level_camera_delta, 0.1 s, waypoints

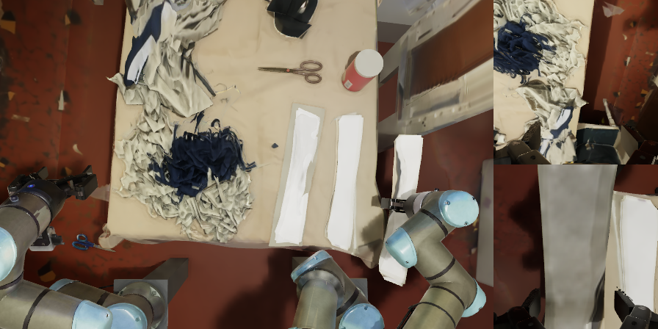R 449 1153 -7, 0 100 0, -99 0 16, 81. L -354 853 71, 0 87 49, -100 1 -1, 87. Camera 2080, 2 100 10, 100 -2 0

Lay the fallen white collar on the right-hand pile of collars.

R458464527500499500499
